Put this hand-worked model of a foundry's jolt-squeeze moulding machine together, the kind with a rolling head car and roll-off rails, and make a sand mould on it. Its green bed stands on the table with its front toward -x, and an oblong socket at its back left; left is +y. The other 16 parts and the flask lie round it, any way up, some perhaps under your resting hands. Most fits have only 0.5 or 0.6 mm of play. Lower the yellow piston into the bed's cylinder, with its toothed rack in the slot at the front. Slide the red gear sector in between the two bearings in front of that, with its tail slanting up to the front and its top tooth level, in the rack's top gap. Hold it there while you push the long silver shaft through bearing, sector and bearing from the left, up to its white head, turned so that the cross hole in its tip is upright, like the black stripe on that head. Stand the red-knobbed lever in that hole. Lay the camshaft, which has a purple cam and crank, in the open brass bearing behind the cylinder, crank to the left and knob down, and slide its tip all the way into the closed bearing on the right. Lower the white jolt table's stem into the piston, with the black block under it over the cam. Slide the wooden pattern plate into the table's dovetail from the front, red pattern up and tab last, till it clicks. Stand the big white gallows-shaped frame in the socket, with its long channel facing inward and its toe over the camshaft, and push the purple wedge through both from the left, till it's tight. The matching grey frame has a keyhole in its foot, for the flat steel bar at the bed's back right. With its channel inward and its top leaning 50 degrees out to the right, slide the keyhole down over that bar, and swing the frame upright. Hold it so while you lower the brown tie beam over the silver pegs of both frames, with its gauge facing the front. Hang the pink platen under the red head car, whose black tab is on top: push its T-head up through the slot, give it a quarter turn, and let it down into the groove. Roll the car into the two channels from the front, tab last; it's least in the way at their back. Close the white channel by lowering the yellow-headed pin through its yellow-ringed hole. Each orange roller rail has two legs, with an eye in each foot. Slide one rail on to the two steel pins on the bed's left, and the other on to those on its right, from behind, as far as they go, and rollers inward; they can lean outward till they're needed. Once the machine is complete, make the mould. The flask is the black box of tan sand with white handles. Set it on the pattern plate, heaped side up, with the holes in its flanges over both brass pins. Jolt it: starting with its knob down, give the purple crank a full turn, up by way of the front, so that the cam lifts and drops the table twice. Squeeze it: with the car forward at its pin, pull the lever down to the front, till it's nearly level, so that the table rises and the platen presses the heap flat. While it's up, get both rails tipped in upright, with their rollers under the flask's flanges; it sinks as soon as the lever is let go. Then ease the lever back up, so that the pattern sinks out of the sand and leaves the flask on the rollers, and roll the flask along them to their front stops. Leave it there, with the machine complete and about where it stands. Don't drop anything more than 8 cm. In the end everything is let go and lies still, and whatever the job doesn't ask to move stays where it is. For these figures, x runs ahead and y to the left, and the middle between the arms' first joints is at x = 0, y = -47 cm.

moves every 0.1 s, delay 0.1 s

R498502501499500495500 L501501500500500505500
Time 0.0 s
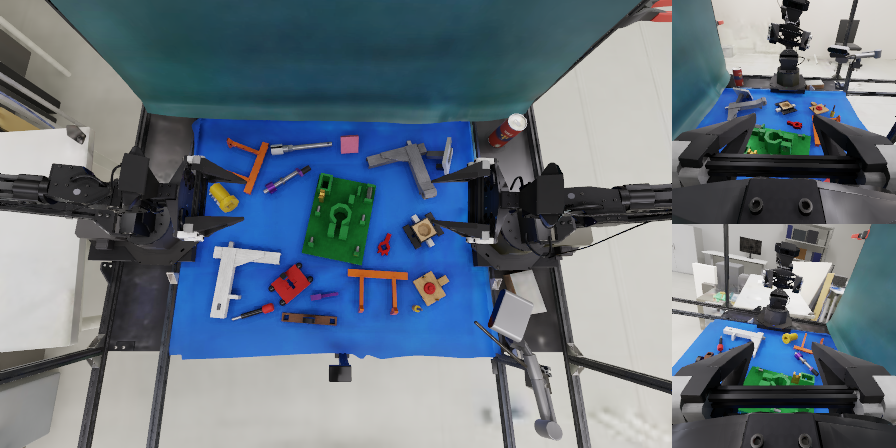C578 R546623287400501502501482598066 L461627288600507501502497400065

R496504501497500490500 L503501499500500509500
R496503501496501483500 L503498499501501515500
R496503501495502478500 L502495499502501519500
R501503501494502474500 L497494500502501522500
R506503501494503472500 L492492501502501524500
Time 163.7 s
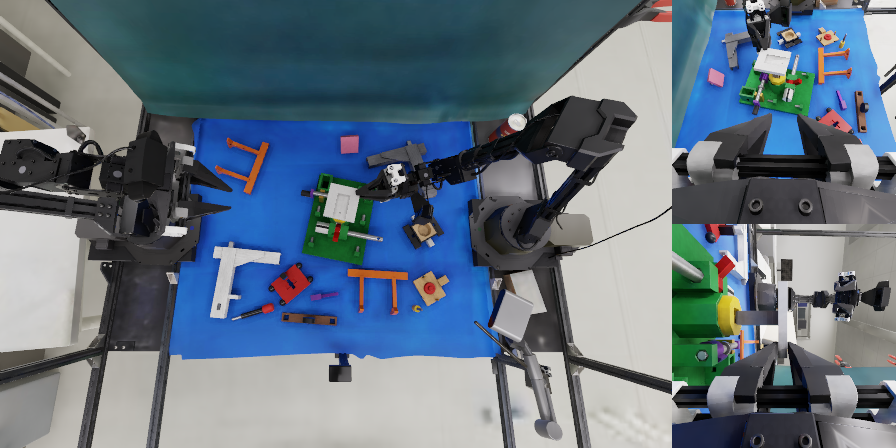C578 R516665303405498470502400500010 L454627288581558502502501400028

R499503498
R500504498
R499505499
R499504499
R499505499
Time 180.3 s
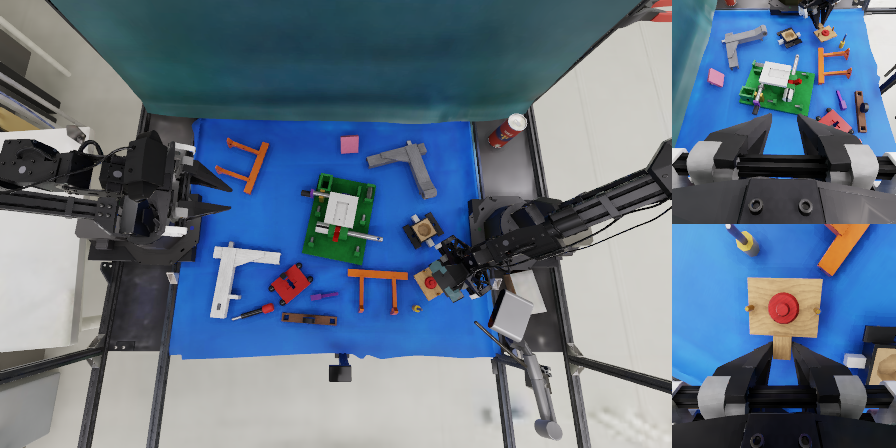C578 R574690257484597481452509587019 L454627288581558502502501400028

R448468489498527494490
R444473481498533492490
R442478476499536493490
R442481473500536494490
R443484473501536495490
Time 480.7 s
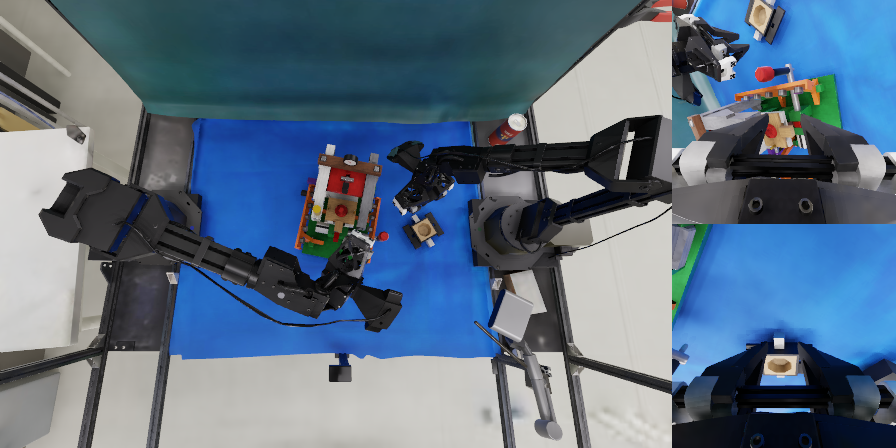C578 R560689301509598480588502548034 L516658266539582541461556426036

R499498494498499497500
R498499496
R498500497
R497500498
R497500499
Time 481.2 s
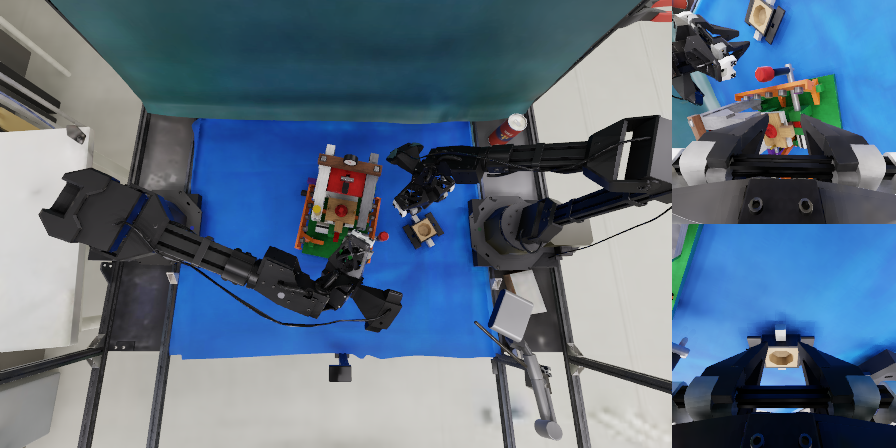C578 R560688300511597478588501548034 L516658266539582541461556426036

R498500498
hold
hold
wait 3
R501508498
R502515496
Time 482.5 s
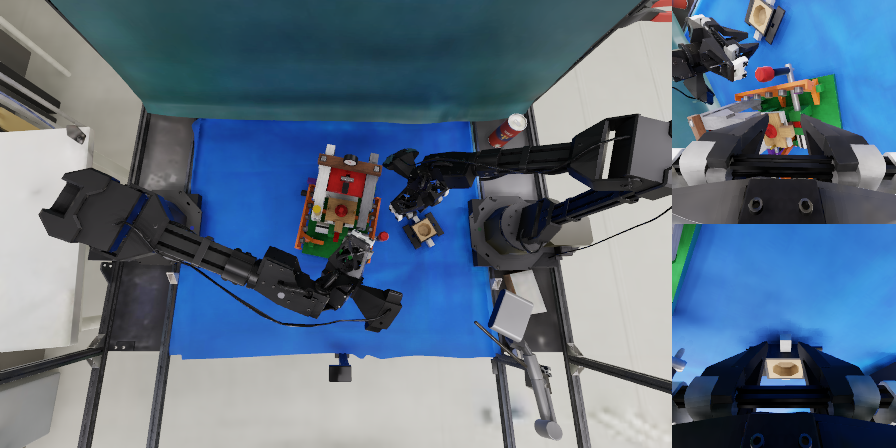C578 R559694298511597478588501548034 L516658266539582541461556426036

R506510495
R506511495
R507509495
R507507496
R506506497
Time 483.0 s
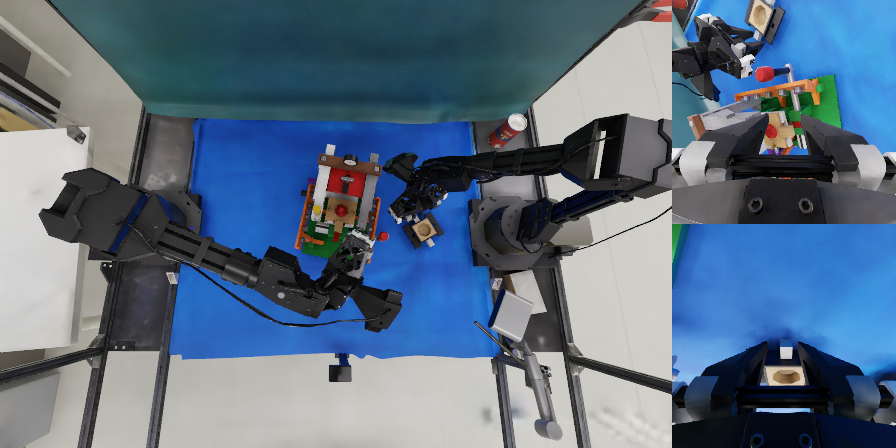C578 R559697297511597478588501548034 L516658266539582541461556426036

R506504497
R506503498
R505502498
R506502498
R506502498
R505502499
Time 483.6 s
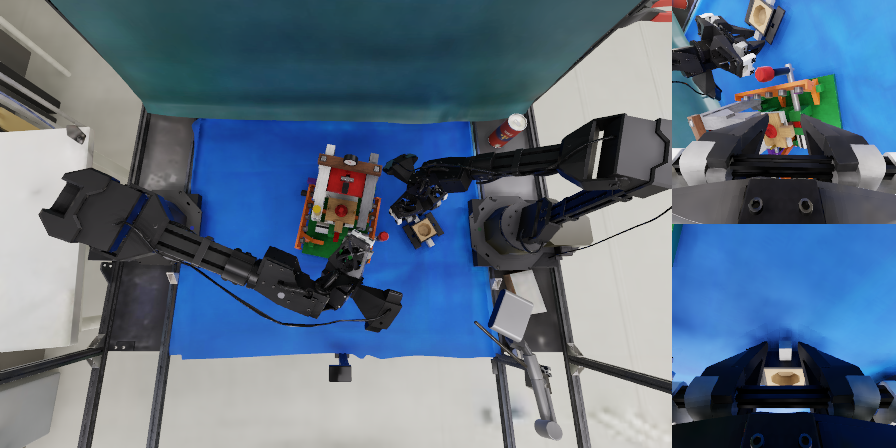C578 R560698297512597478588500548034 L516658266539582541461556426036

R502501499
hold
hold
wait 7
R500500500500500500466
R501500500499500500466
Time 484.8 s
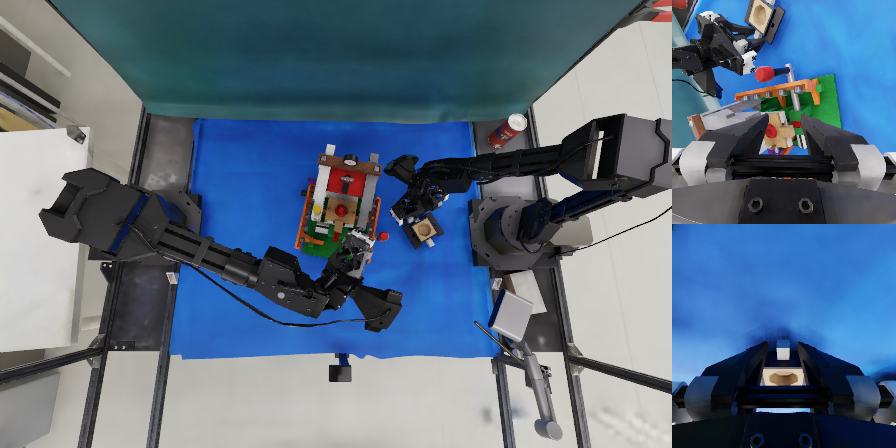C578 R560698296512597478588500548021 L516658266539582541461556426036

R501500500499500500480
R500500500500500500487
R500500500500501500487
R501500501500500500487
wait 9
R500489500 L499486498500498495500
R500477501 L498473498500495491500
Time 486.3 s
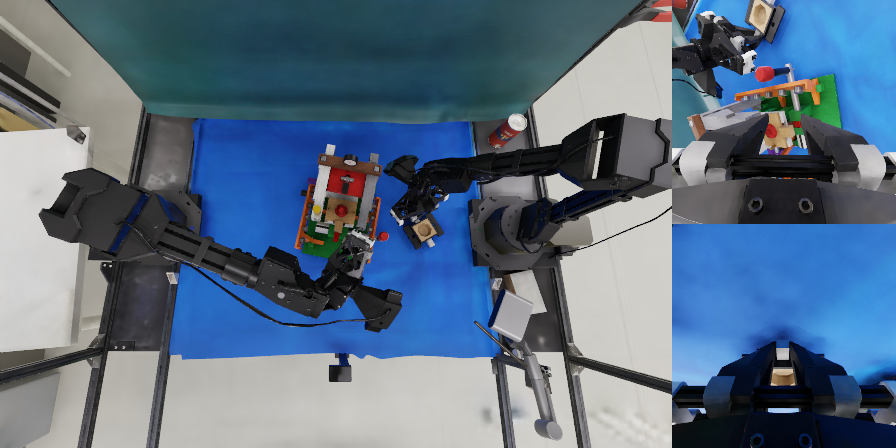C578 R561698296512597477587500549014 L516657267540582542463556426036

R493465510503502506490 L493452495500492484500
R484457521507503512490 L489438493499490479500
R476452539514505521490 L485429494498489476500
R471450551519506527490 L481426495498488474500
R472445558522508530490 L477426497497488472500
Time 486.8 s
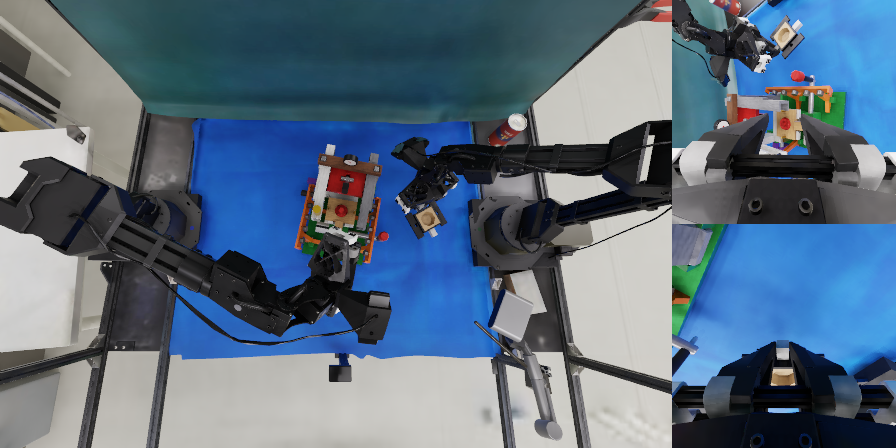C578 R558684304498599486588509547014 L513634264555570546491560421036

R475440560523507531490 L474429498497489471500
R481436558525506529490 L468432496497494468500
R484432556527505528490 L464435494498498465500
R482427549530501528490 L465453487501507468500
R479424544532498527490 L467470480505513471500
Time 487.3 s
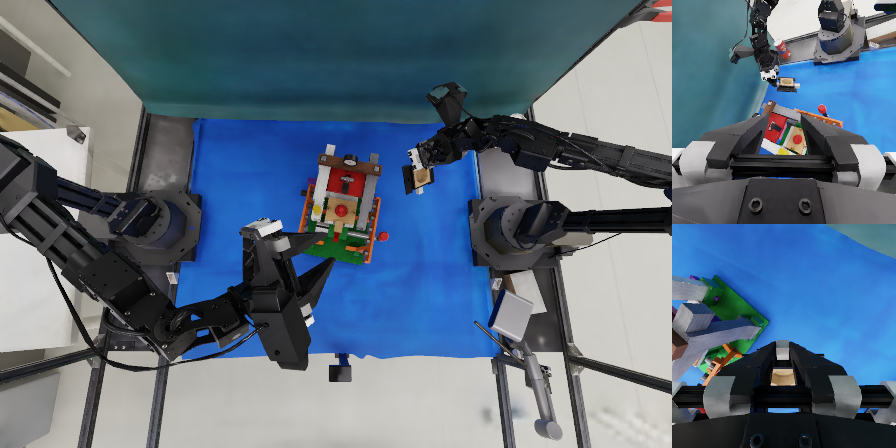C578 R551657331454585527583530547014 L497600262580535548530546416036

R472421533535493526490 L473489477507516479500
R465419523537489525490 L478498477507516484500
R456418506537485525490 L485503482506512490500
R450419492536481524490 L489506485505509493500
R445425474534477523490 L496507491504505497500
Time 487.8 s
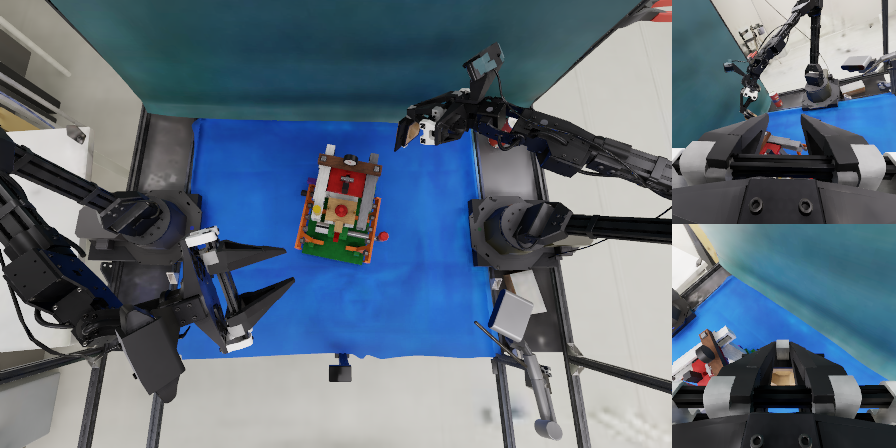C578 R540631339428548550566525571014 L487594255594511532525542413036

R445431463532476522490 L500507493504502499500
R447439451529476521490 L503508496503500501500
R450445443526476520490 L503508496
R456452436522476520490 L503509496
R461455431521475520490 L504509496
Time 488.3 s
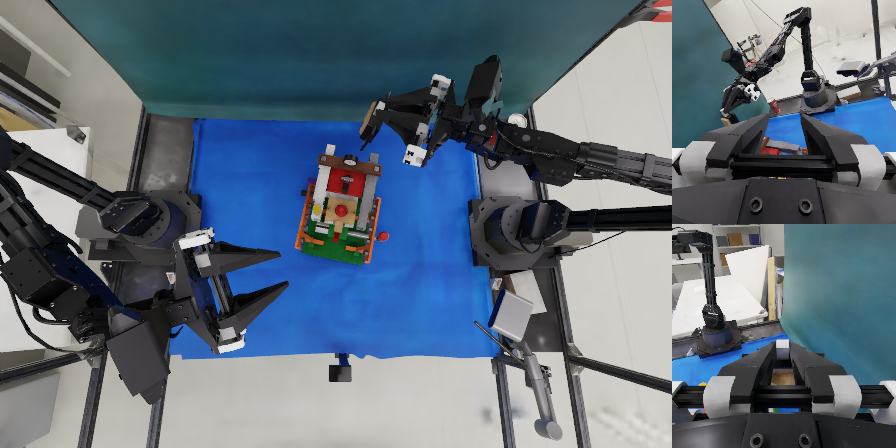C578 R517606319404502529529498596014 L486594254595508529523542412036

R469460427519476520490 L503507496
R475460422518475521490 L502506497
R483463418516475522490 L501503499
R490464418515475523490
R499467417512475523490
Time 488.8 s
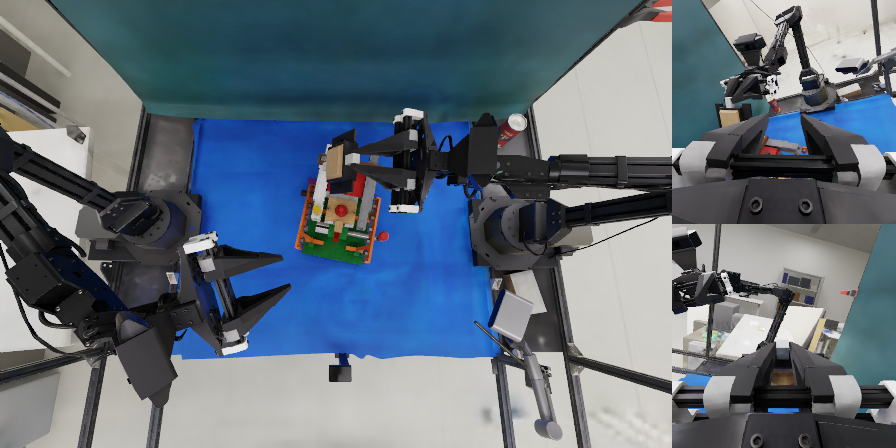C578 R508595291403475494500475597014 L486596253595509530523544413036

R506470417511475523490
R511474427508478521490
R514477438505481519490
R513480455503486515490
R511483466501489512490
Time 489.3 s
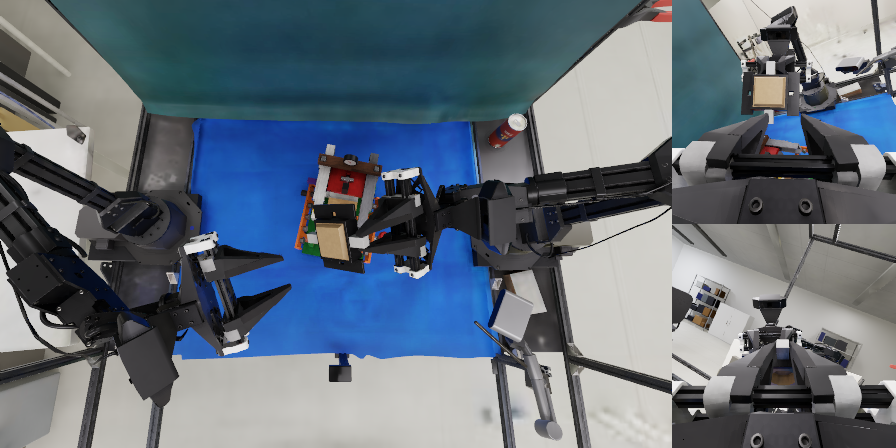C578 R511588259422453458479456588014 L486596253595509530523544413036

R505487481500493507490
R502489489499496504490
R501490495498498503490
R501489495498498503490
R500490495498498503490
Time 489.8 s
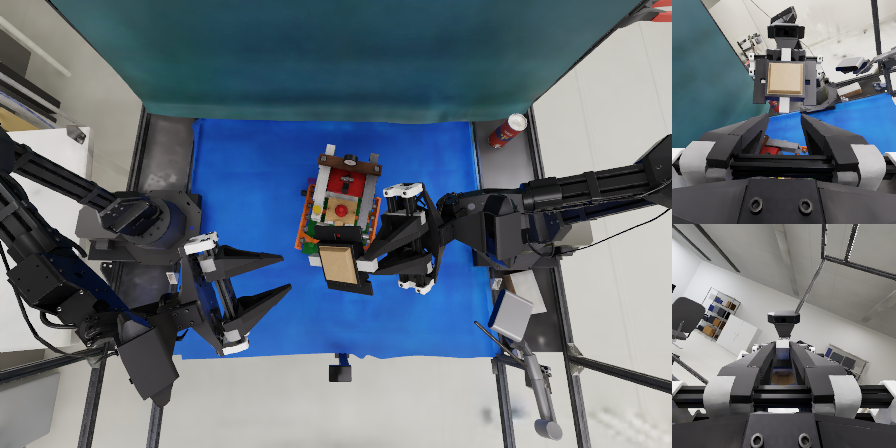C578 R512587255426451454478454586014 L486596253595509530523544413036

R500490495498498502490
R500493497
R500495498
R500498500
hold
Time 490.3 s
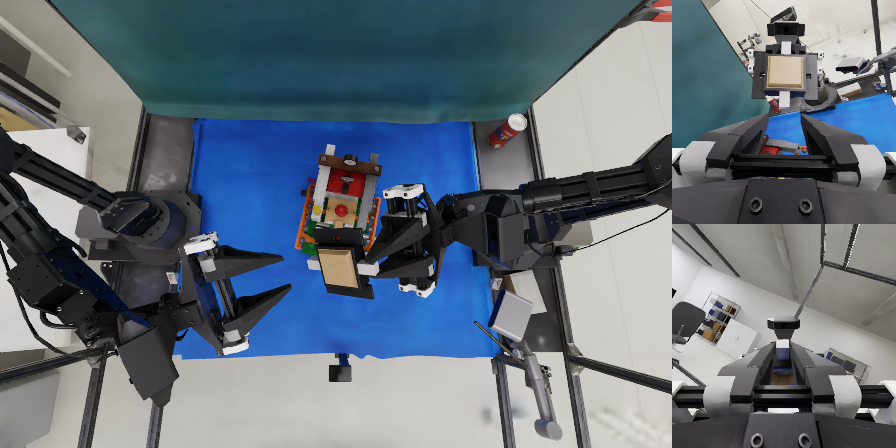C578 R512584254427449454477454586014 L486596253595509530523544413036

hold
hold
L509501503
L515502505
L516501506
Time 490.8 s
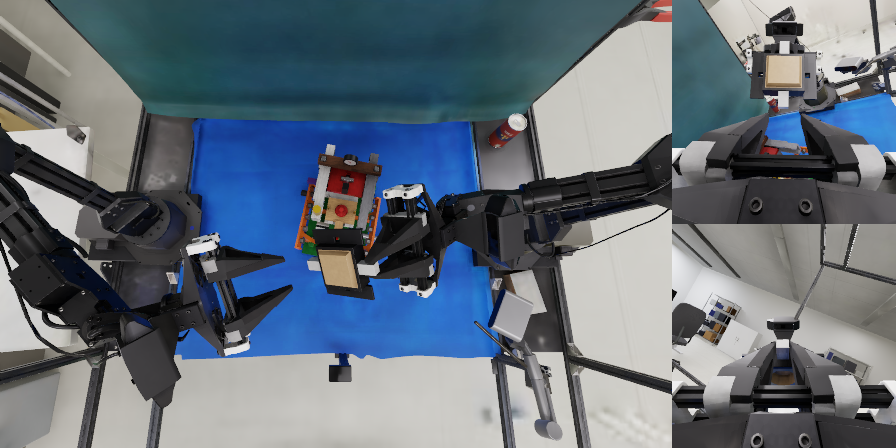C578 R512584254428449454477455586014 L488598253595509529522545413036

L514498508500500499500
L513495506
L512494506
L510495505
L509494505
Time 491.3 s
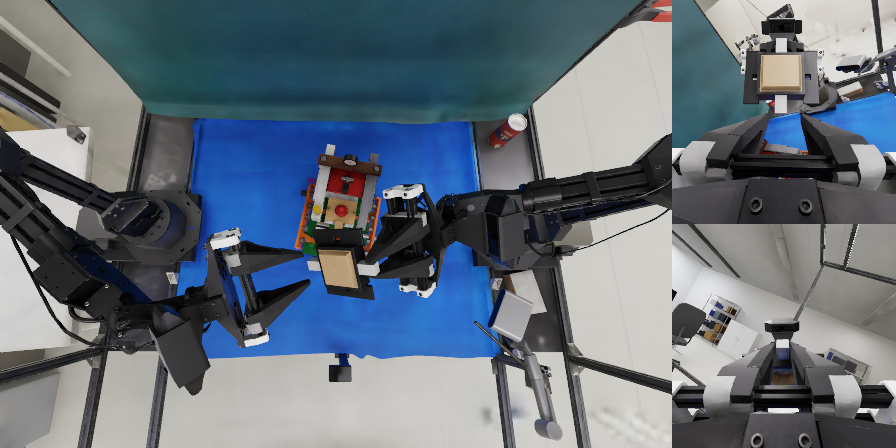C578 R512584254428449454477455586014 L493599255595509529521546414036

L509495505
L507495504
L506494503
L506493504
L504493503
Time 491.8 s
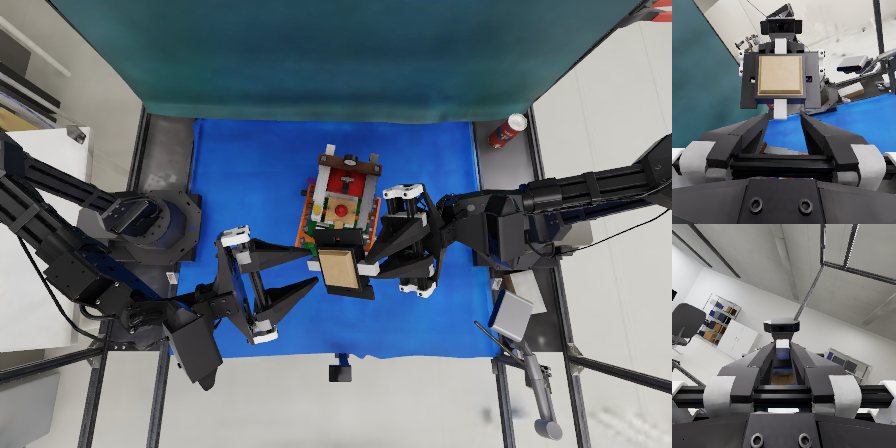C578 R512584254428449454477455586014 L496599256595509528521546414036

L503493503
L502494502
L501492502
L502494502
L502493502
L501495502
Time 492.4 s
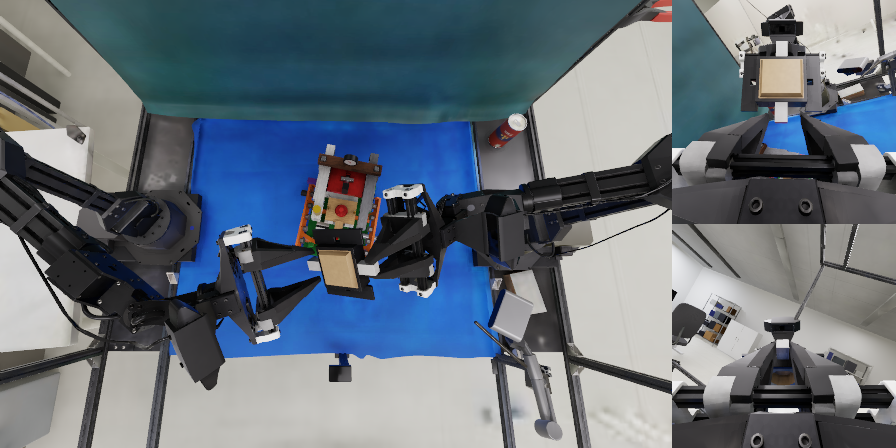C578 R512584254428449454477455586014 L496598256595509529522545414036

L500497502
L500498501
hold
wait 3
L500500500500501500464
L500500500500501500464
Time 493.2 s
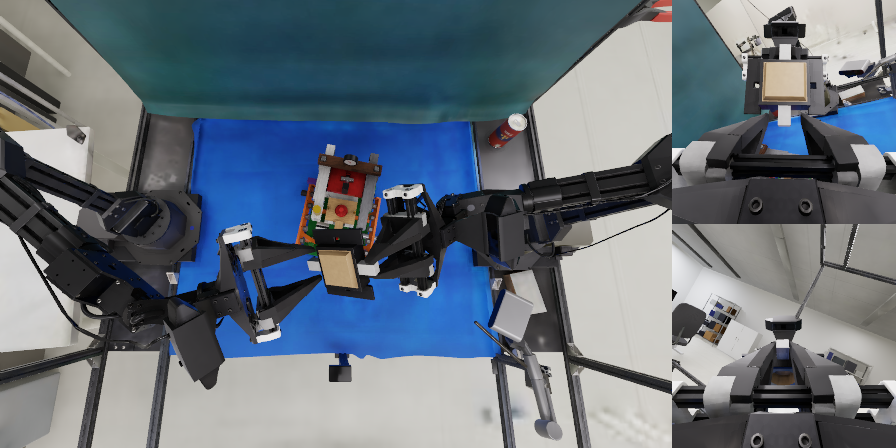C578 R512584254428449454477455586014 L496598256595508529522545413022

L499499501500500500479
L499499501500500500487
L499500501500500500487
L499499501500500500487
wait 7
R500500499500500500516
R500500499500500500516
R500500500500500500513
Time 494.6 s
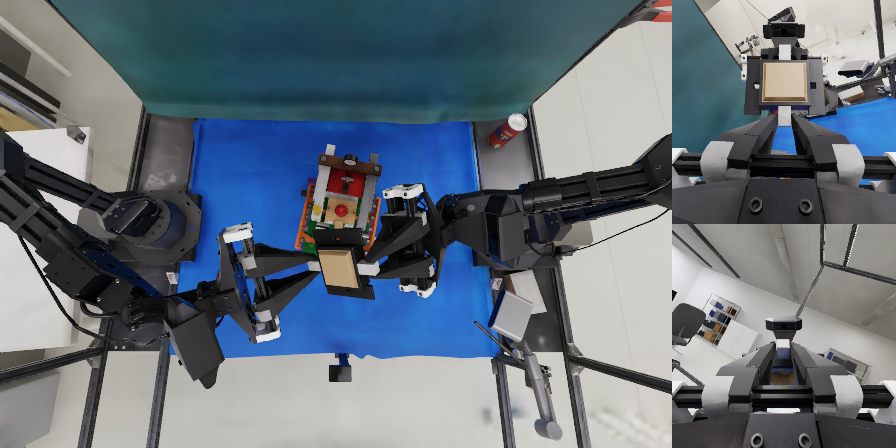C578 R512584254428449454477455586027 L496597257596508528522544413014

L500502498
L501503499
L501503499
L501503499
L501502500
L501501498
L501502499
L501502499
L501502499
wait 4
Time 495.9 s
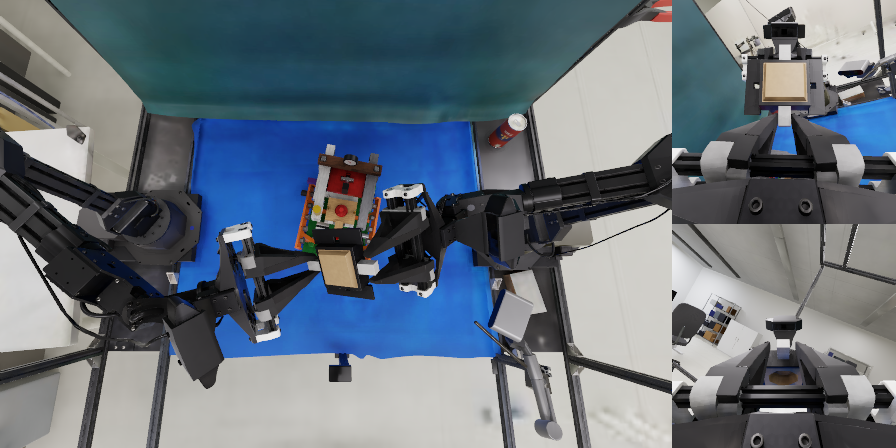C578 R512584254428449454477455586028 L496597257596509528522545413014

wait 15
R509506506
R517513512
R520527524500503495500
R519537534499507490500
R508550541498511481500 L501508499493496502490
R499557544497514475500 L503515498486493505490
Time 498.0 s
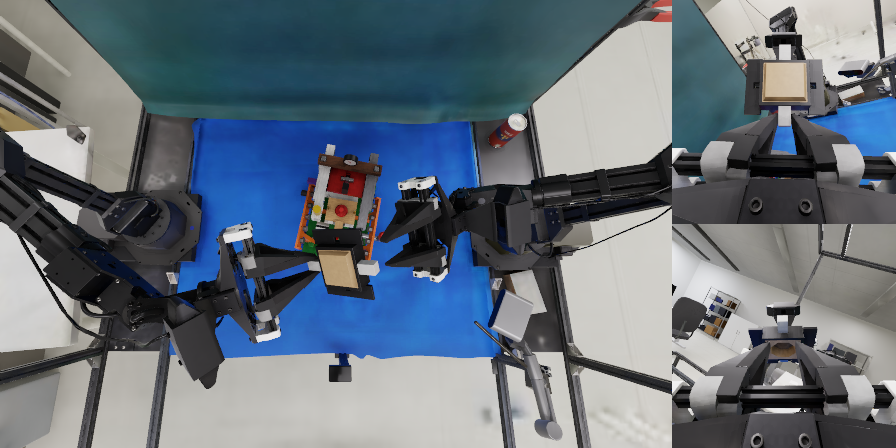C578 R519594261423454457476458588028 L496598257595509529522544413014

R497563543496515473500 L503525493476487510490
R499565542495515473500 L501532485470484512490
R504568538494514474500 L498541481467479515490
R508569536493513474500 L495546479466477517490
R513570532493512475500 L495547485468474518490
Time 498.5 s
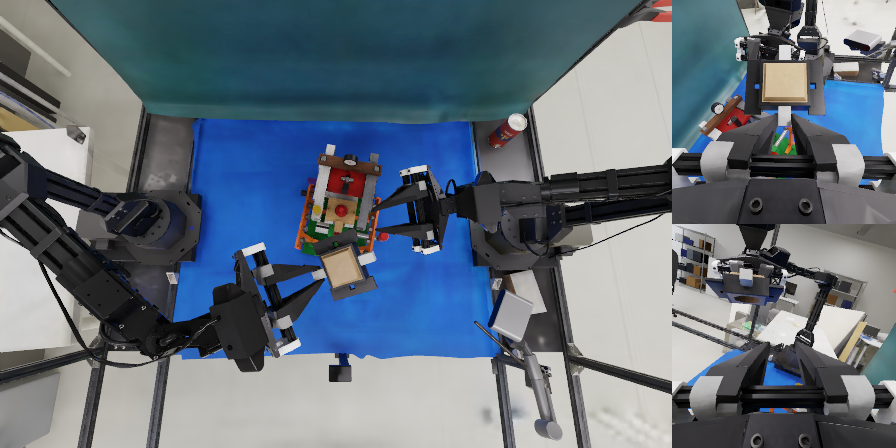C578 R520623279403489478481475595028 L497616252579544542543510410014

R516570530493512476500 L497547491470472518490
R519565525494510478500 L501545502473468517490
R520562522494509479500 L506543514475465516490
R524563520494509479500 L510541524477462514490
R528564519493510479500 L512539529478461513490
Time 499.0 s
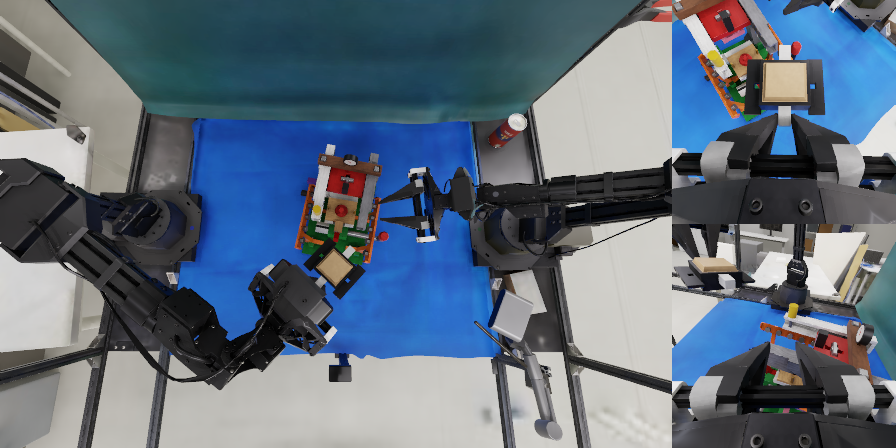C578 R527646288402516491489488599028 L497636252544577547577495436014

R528557515494509481500 L512539530482464512490
R528550512495508483500 L510538529485467511490
R523538509496506487500 L507532520493480506490
R519531508497505489500 L504524513500492501490
R513520505498503493500 L502516504502499498490
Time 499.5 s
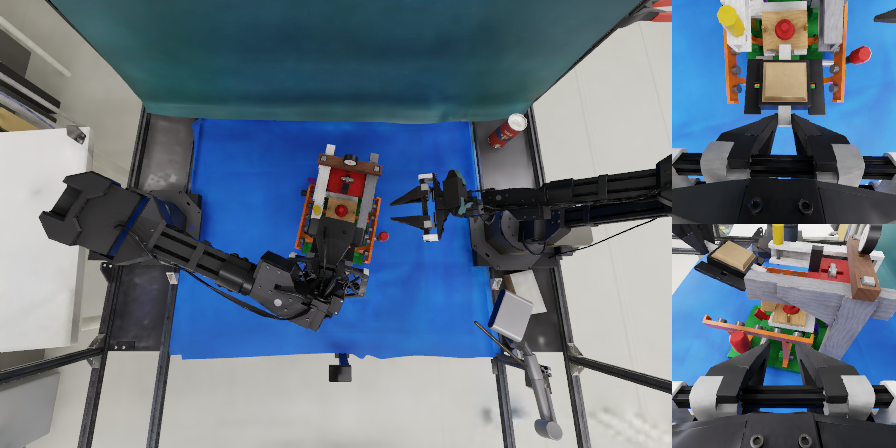C578 R537665293407537499498498600028 L501655264509590543598500480014

R508513504499501496500 L500513503503501499490
R505509503500501497500 L500506501
R505508502
R504507501 L499497499
R504507501 L498497498
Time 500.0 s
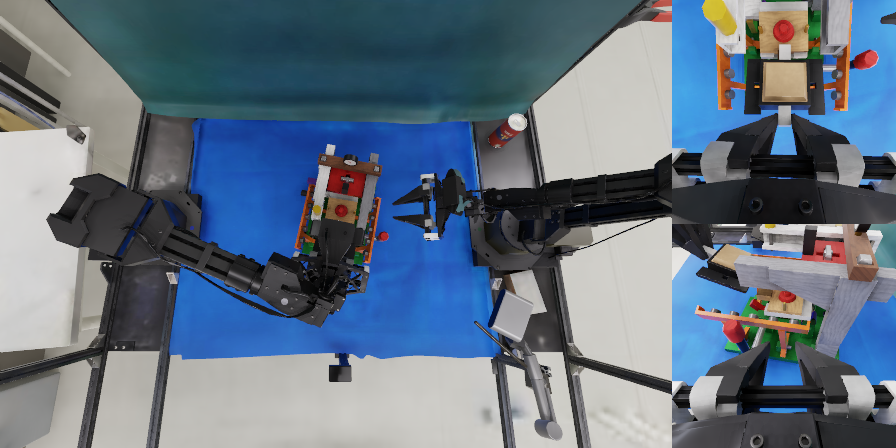C578 R538668294409540501501500600028 L502660266509589545598500481014

R503505500 L498497498
R502504500 L499497499
R501502500 L500496499
L499496500
L500496501
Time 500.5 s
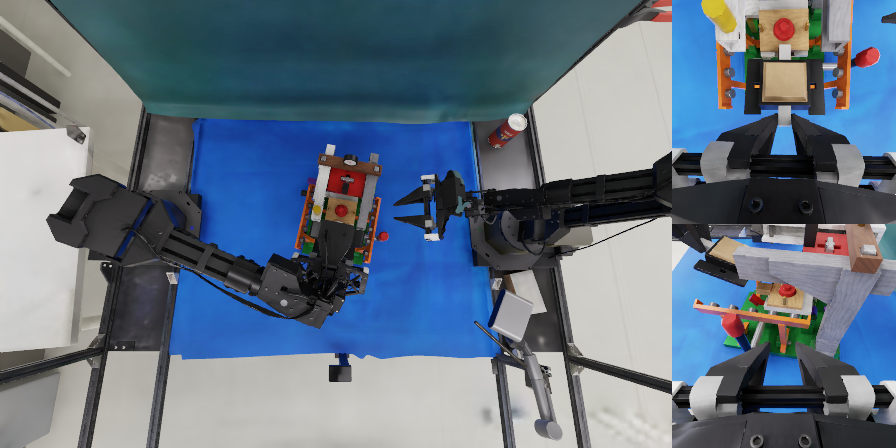C578 R539669294409542501500500600028 L502660265509589546598500480014

L500496501
L499497500
L500497500
hold
hold
L501498499
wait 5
L502503506503499499490
L503507513507499498490
L503510518509499498490
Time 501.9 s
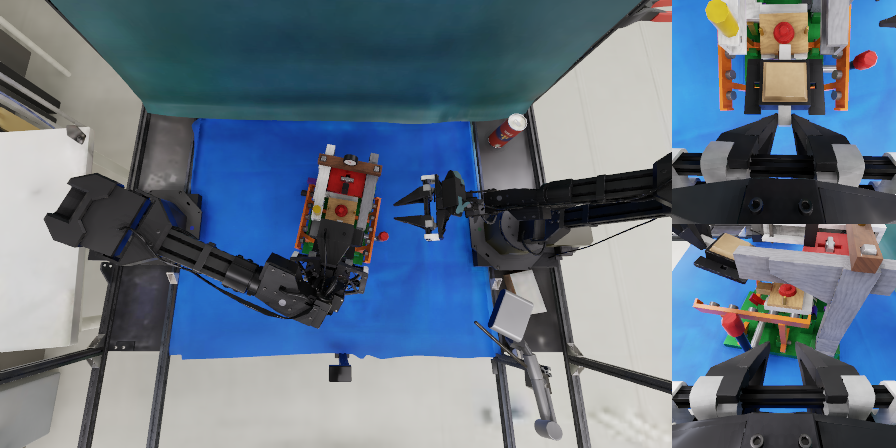C578 R539669294409542501500499600028 L502659266510587547598499480014

L503513521510498499490
L503515521510498499490
L503518523510497500490
L503520524510498501490
L503520527510498501490
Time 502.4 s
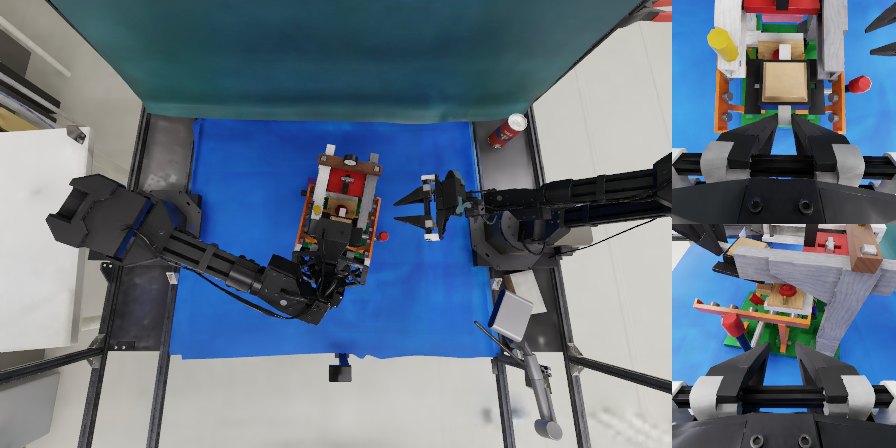C578 R539669294409542501500499600028 L504661274514579559598497481014

L501517520507498501490
L501516519505498502490
L501516518505498502490
L501516519505498502490
L500515515504498502490
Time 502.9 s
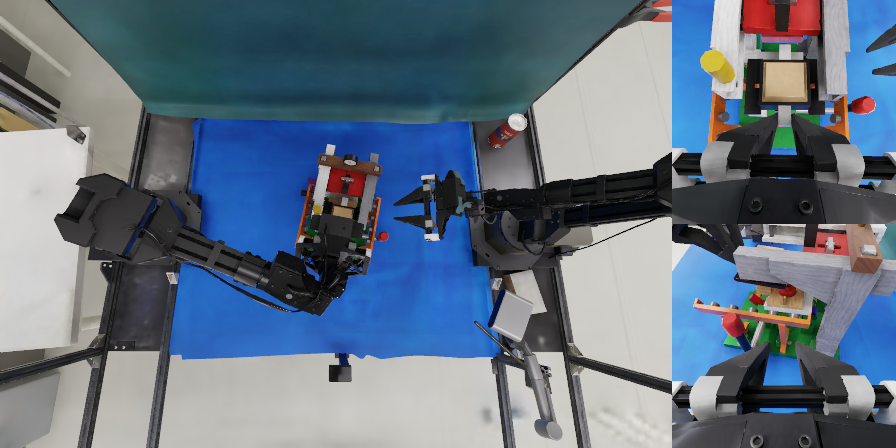C578 R539669294409542501500499600028 L506663280515574565598497482014

L499515514503498502490
L499514513503499502490
L500515514503499502490
L500514515503499503490
L500513514503498502490
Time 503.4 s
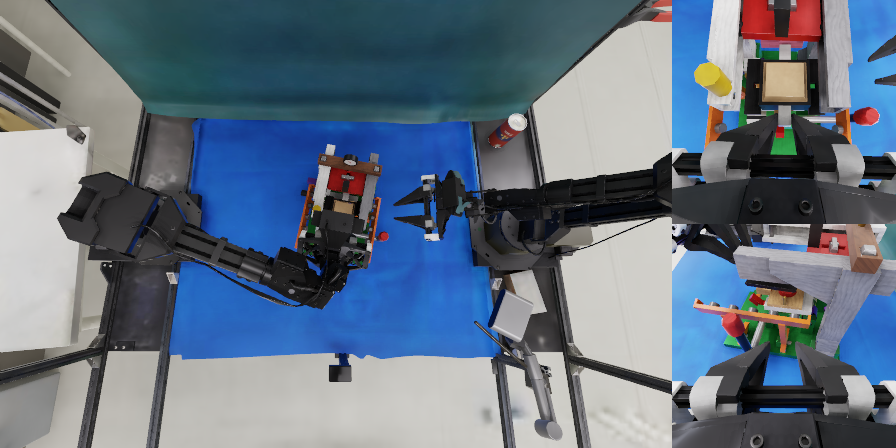C578 R539669294409542501500499600028 L506664283515573567598496481014

L499514512503498503490
L498514509502498503490
L498512507502499502490
L498512507501499502490
L498512506501499503490
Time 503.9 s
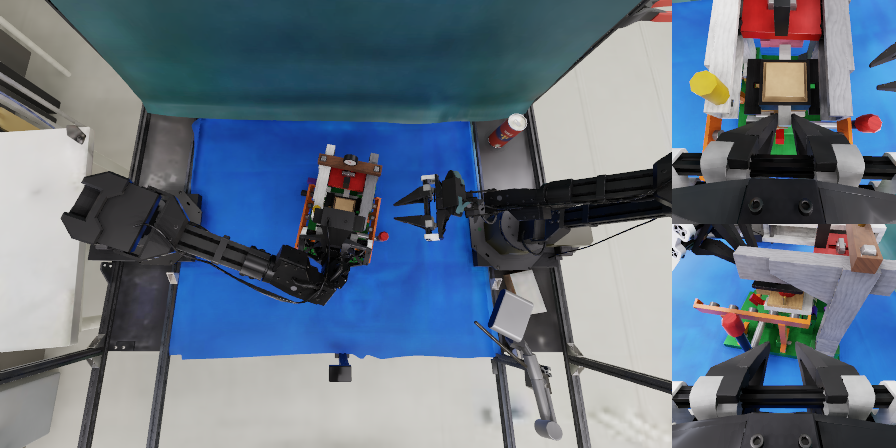C578 R539669294409542501500499600028 L507665285515571568598497481014

L497511506501498502490
L498509505
L498506504
L500502501
hold
